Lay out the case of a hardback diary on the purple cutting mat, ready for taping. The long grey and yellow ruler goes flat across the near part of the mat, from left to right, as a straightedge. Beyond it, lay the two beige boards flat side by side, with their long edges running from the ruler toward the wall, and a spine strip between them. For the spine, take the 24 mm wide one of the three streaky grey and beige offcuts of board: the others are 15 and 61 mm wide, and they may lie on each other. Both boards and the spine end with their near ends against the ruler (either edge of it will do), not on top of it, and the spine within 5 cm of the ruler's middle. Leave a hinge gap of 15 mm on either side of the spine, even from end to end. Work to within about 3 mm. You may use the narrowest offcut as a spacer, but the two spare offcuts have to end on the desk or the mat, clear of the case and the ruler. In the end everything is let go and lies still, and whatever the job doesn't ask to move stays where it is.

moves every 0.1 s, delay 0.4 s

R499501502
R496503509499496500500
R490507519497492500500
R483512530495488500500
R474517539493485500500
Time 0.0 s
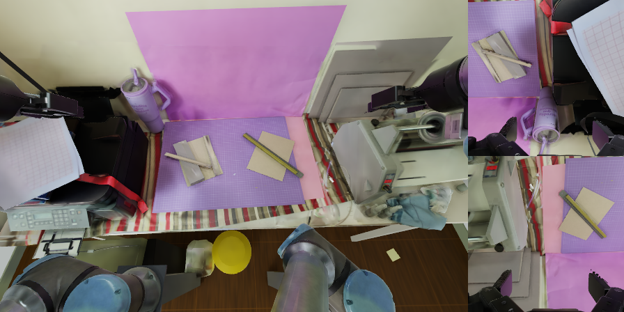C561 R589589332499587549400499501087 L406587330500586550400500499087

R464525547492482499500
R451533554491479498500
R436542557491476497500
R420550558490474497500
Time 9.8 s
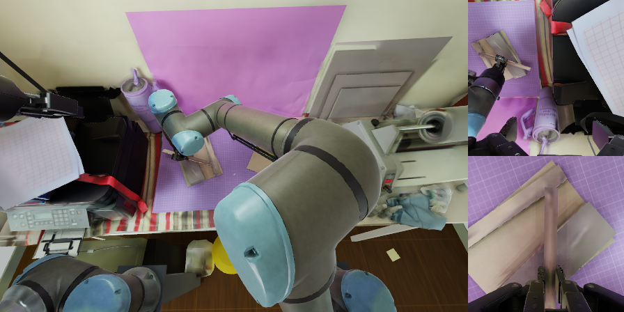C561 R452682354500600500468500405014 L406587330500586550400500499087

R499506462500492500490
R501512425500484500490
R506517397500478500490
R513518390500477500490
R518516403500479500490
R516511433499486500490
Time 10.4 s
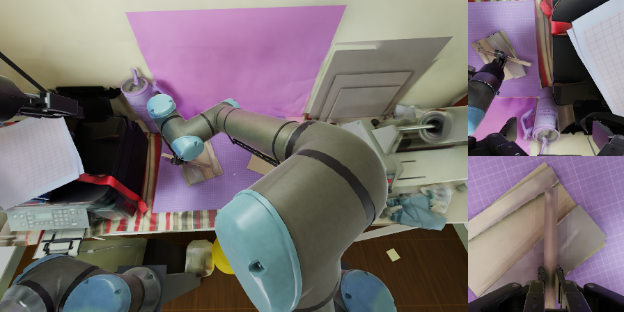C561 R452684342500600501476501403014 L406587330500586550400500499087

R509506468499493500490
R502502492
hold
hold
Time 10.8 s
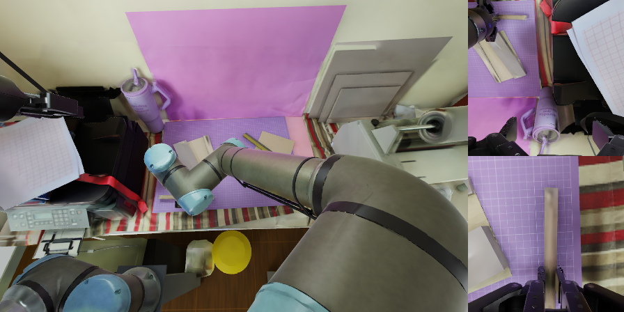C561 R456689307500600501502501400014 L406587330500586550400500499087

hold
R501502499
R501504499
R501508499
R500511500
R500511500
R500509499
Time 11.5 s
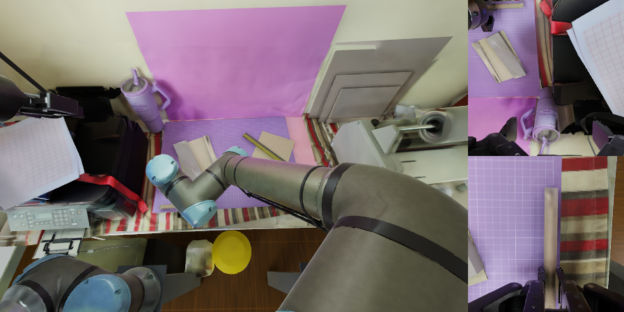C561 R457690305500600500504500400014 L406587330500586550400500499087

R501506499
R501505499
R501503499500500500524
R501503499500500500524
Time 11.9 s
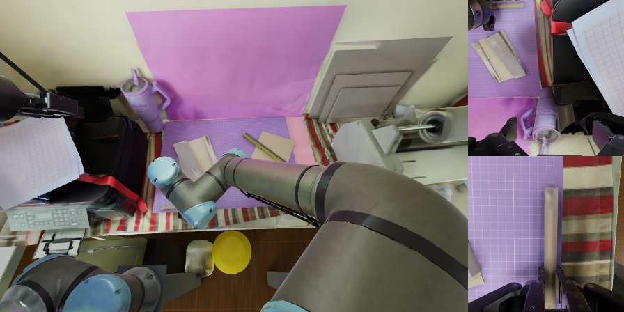C561 R457693305500600500504500400014 L406587330500586550400500499087

R501502500500500500524
R500501500500500500516
hold
hold
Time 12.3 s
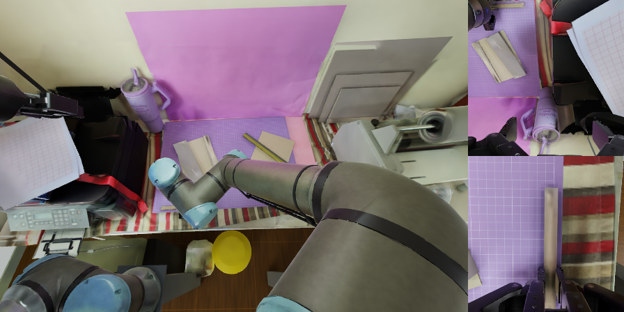C561 R457694305500600500504500400022 L406587330500586550400500499087

hold
hold
hold
hold
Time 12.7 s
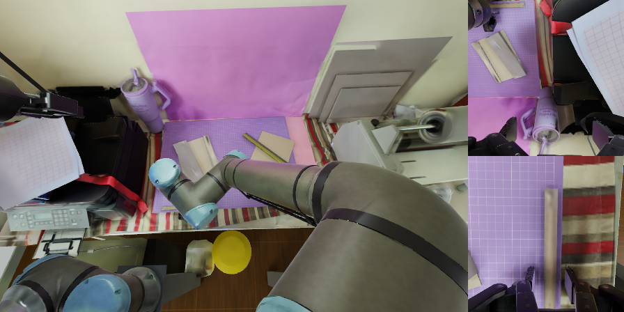C561 R457694305500600500504500400038 L406587330500586550400500499087

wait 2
R500496500500500500512
R500492500500500500512
R500480500500500500540
R499470501500500500533
R499476501500500500531
R499489501501500500520
R499498501501500500508
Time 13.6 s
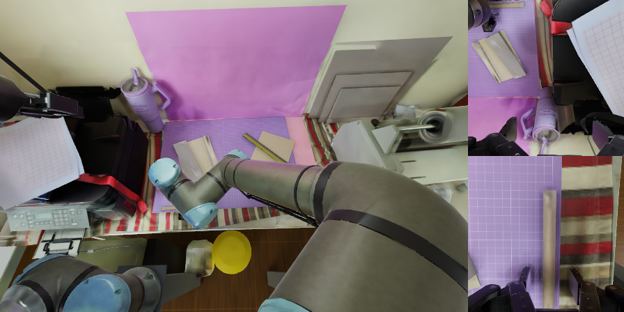C561 R457692305500600500504500400050 L406587330500586550400500499087

hold
hold
hold
hold
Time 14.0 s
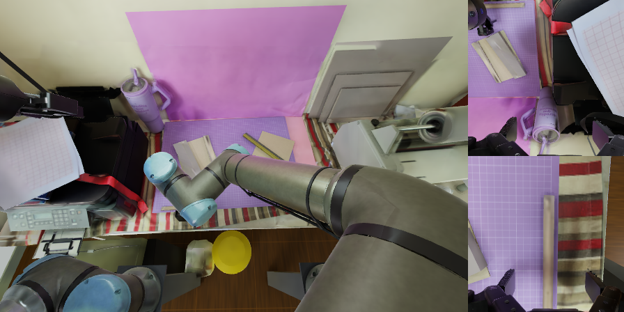C561 R457687305500600500504500400081 L406587330500586550400500499087

R499499503500502500500
R497499510500506500500
R495499520500513500500
R493500530500520500500
R492500538500526500500
R491500545500531500500
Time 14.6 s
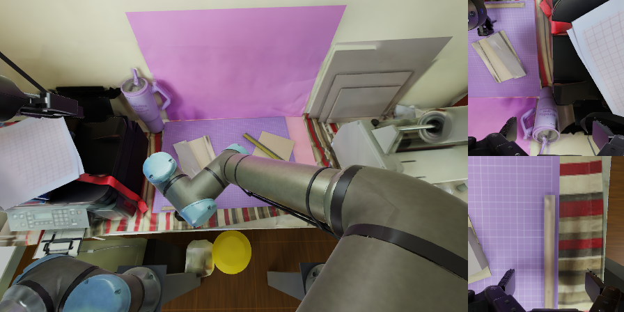C561 R456686306500600500501500400081 L406587330500586550400500499087

R491500551499534500500
R493501553499535500500
R495502554500535500500
R497503552500535500500
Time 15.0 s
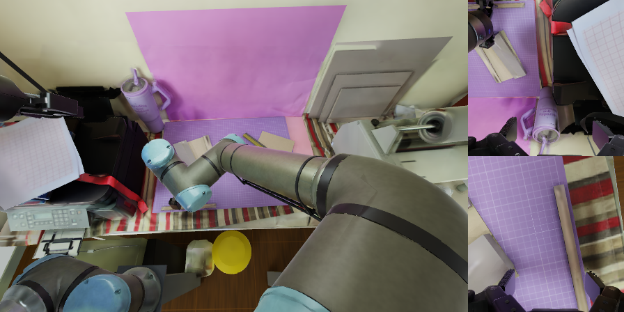C561 R453685319500600501472501404081 L406587330500586550400500499087

R498503550500533500500
R500503544500530500500
R501503537500525500500
R502503529500519500500
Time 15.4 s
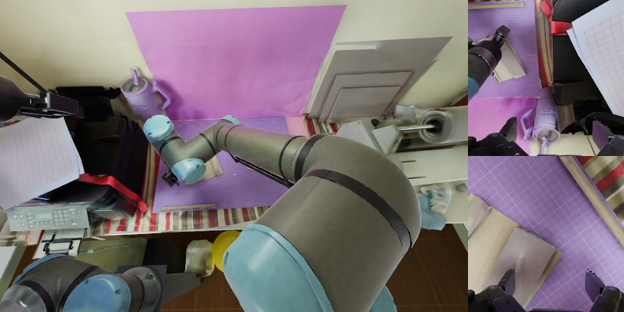C561 R451685338500600501433500426081 L406587330500586550400500499087

R502503518499512500500
R501502508499505500500
R500502502
hold
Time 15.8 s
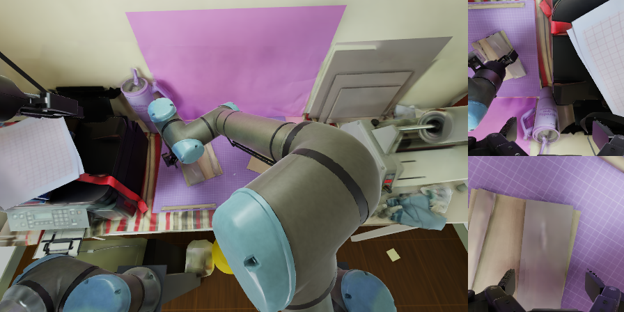C561 R451686352500600501413500451081 L406587330500586550400500499087

R500502500
hold
hold
hold
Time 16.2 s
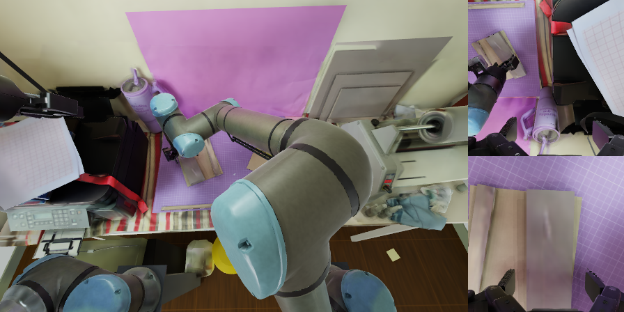C561 R451686354500600500411500455081 L406587330500586550400500499087

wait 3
R501506500
R501512500
R500513500
R500512499
R500512499
R501510499
R500508499
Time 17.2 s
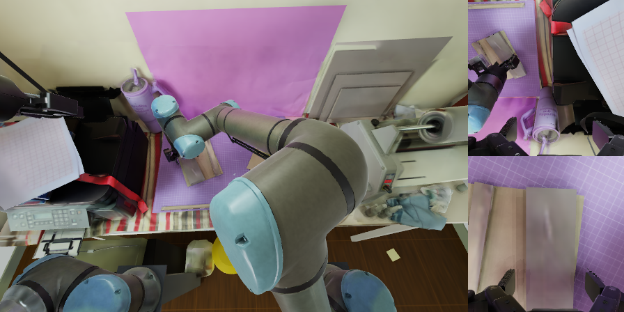C561 R452689355500600500411500455081 L406587330500586550400500499087

R500507499
R500507499
R500506499
R500503499500500500460
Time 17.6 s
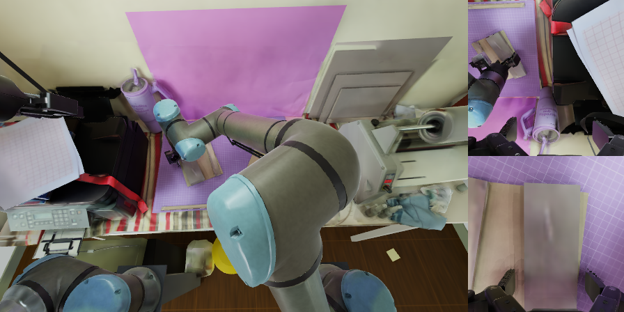C561 R452692355500600500411500455081 L406587330500586550400500499087

R500502499500500500460
R501501499500500500460
R500501499500500500460
R500501499500500500460
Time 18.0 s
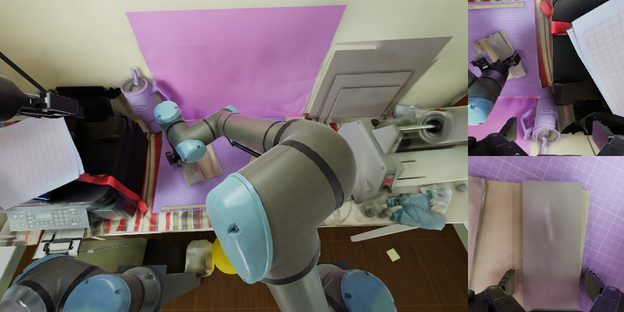C561 R451694355500600500411500455081 L406587330500586550400500499087

R500501499500500499460
R501500499500500499460
R501500499
hold
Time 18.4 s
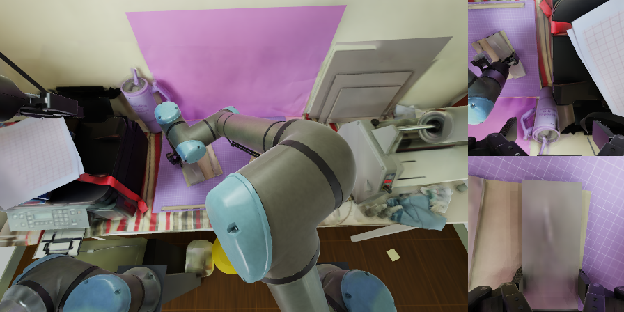C561 R451694355500600500411500455061 L406587330500586550400500499087

hold
hold
R500496499
R500491499
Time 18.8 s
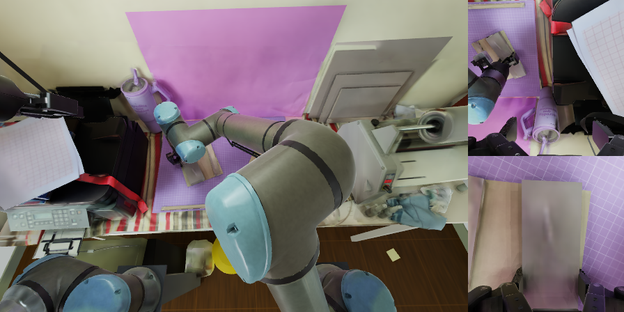C561 R452694354500600500410500455061 L406587330500586550400500499087

R500481499
R499473501
R499479501
R499490501
R500498500
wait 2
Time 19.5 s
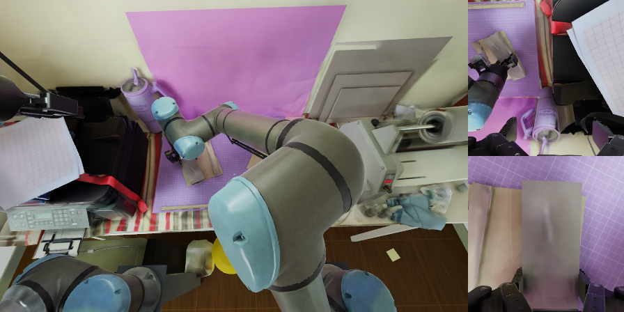C561 R452688354501600500410500455061 L406587330500586550400500499087

hold
hold
hold
R502500500
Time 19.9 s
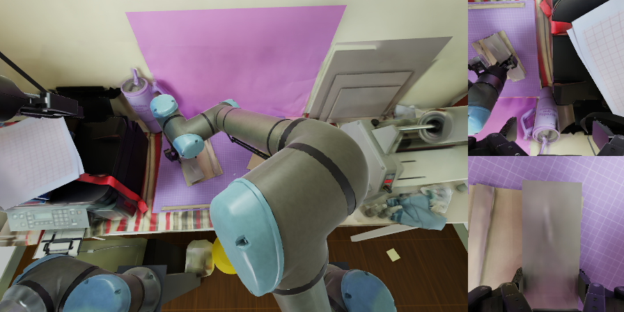C561 R452687354501600500410501455061 L406587330500586550400500499087

R507499501500498500490
R516498502500496500490
R526497503500493500490
R534496503500491500490
R541495502500489501490
R547495501500487501490
R552495498500485500490
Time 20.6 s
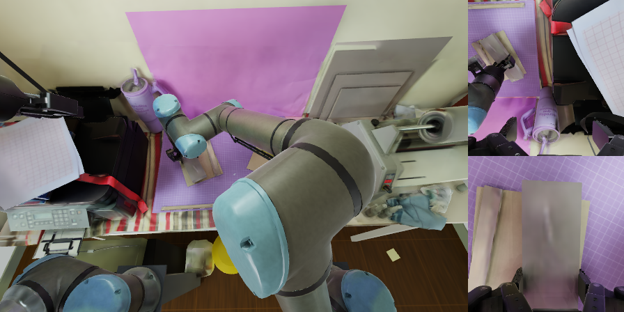C561 R456687354501600500413501452061 L406587330500586550400500499087

R556496495500484500490
R559496492500483500490
R562497488500482500490
R562498485500481500490
